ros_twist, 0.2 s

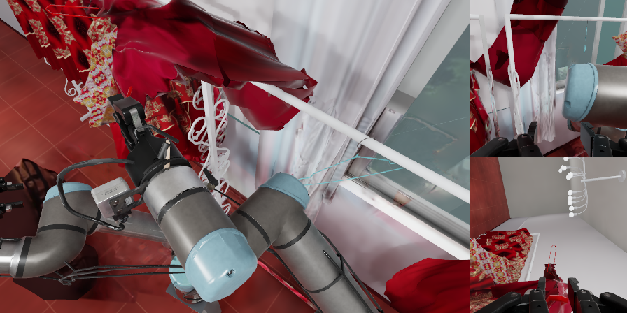R 72 319 1998, 45 89 -5, 13 -1 99, 29. L -91 705 1598, 70 -60 -38, -65 -76 0, 54. Camera -127 -2 2360, 48 26 -83, 48 -88 0

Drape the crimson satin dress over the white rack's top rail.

right_twist: {linear: {x: -0.004, y: 0.003, z: -0.008}, angular: {x: 0.00, y: -0.01, z: 0.03}}
right_gripper: {position: 0.000}
left_twist: {linear: {x: 0.000, y: 0.000, z: 0.000}, angular: {x: 0.00, y: 0.00, z: 0.00}}
left_gripper: {position: 0.054}
